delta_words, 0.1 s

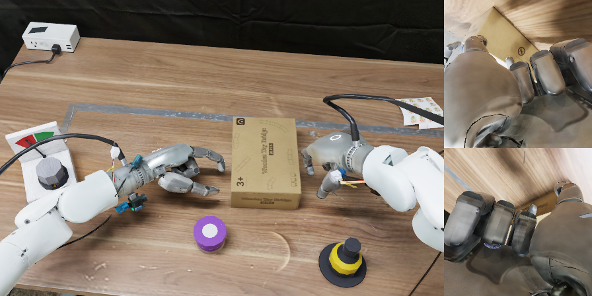R 195 772 497, 8 100 2, 17 1 -99, 41, tips -45 -140 233, -42 -191 235, -13 -144 130, 6 -146 130, 25 -150 123. L -11 787 511, 80 58 -17, 21 0 98, 43, tips -39 137 237, -39 189 237, -12 143 138, 9 144 134, 28 149 125. Camera 849, 0 80 60, 100 0 0

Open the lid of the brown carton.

R left 4 down 20 near 3 tipaway 0 close 1i500500500 L right 5 down 17 away 1 tipright 1 close 3i500499500r500500500
